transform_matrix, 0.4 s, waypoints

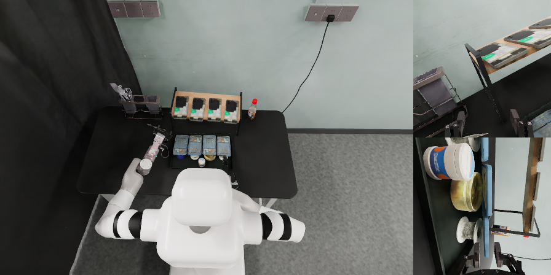R 430 -116 70, 95 -1 -31, 31 -2 95, 23. L 590 226 107, 95 -29 -10, -30 -90 -32, 70. Camera -173 -7 1263, 53 -1 -85, 1 -100 1
right matrix: 0.018 0.306 0.952 0.430 1.000 -0.015 -0.014 -0.116 0.010 0.952 -0.306 0.070; gripper: 0.023
left matrix: -0.002 -0.304 0.953 0.590 -0.337 -0.897 -0.287 0.226 0.941 -0.322 -0.100 0.107; gripper: 0.070

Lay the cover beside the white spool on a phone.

right matrix: 0.019 0.309 0.951 0.440 1.000 -0.017 -0.015 -0.117 0.011 0.951 -0.309 0.065; gripper: 0.022
